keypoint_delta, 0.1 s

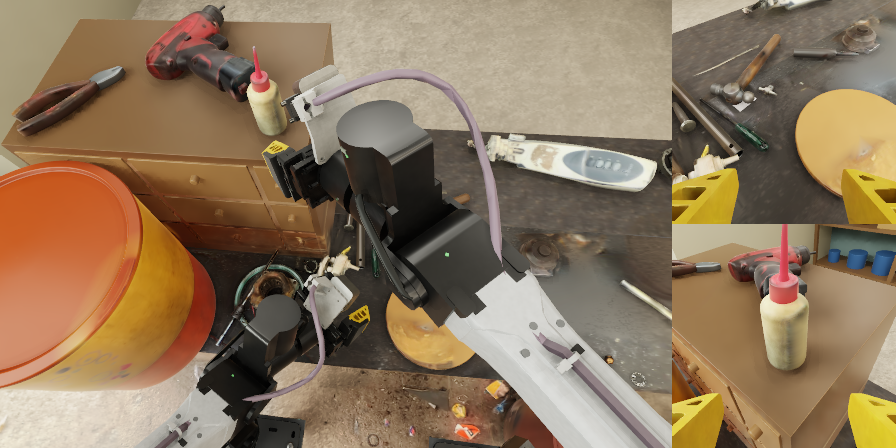R -62 355 296, -55 28 78, 82 3 57, 62. L -18 632 171, 67 45 59, 67 -3 -74, 54. Camera 811, -6 89 44, 100 7 0

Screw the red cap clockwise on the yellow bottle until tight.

R508499490496503496504503501 L500500500500500501500500501
